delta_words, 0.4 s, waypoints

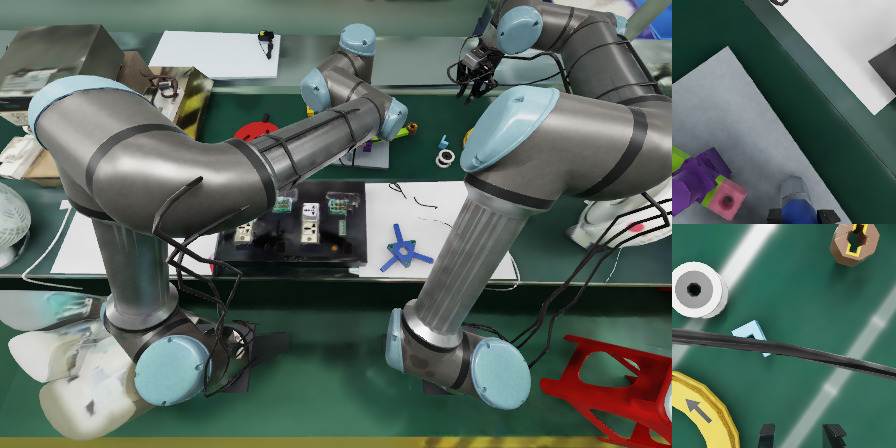R 417 600 689, 0 100 0, -58 0 82, 30. L 51 650 554, 1 100 0, -66 0 -75, 23. Camera 753, 0 93 38, 100 0 0

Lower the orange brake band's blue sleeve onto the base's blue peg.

R right 0 tipaway 0 close 1 L down 8 cw 3 close 23
